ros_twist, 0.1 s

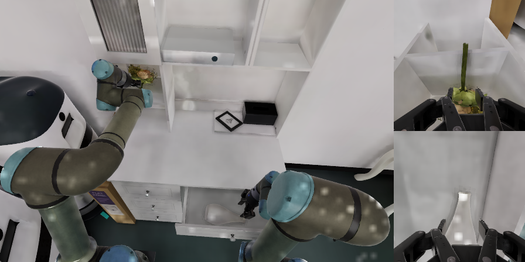R 307 -178 -35, -12 30 -95, -99 -5 11, 64. L 786 429 368, 67 -6 -74, 8 100 0, 44. Camera -86 49 1044, 65 3 -76, 6 -100 2

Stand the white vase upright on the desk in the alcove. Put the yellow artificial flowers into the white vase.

right_twist: {linear: {x: -0.002, y: 0.005, z: -0.019}, angular: {x: 0.00, y: 0.14, z: -0.07}}
right_gripper: {position: 0.064}
left_twist: {linear: {x: 0.025, y: 0.006, z: -0.020}, angular: {x: 0.00, y: -0.04, z: -0.06}}
left_gripper: {position: 0.044}
